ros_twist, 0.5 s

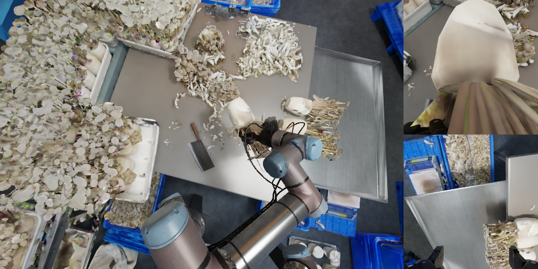R 370 -358 428, 49 -1 -87, 0 100 -1, 87. L 559 244 237, 13 60 -79, 75 -58 -32, 68. Camera 334 371 1026, 16 8 -98, 38 -92 -1

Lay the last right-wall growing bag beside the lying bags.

right_twist: {linear: {x: 0.000, y: 0.000, z: 0.000}, angular: {x: 0.00, y: 0.00, z: 0.00}}
right_gripper: {position: 0.087}
left_twist: {linear: {x: 0.034, y: -0.262, z: -0.075}, angular: {x: -0.37, y: -0.44, z: 0.51}}
left_gripper: {position: 0.028}
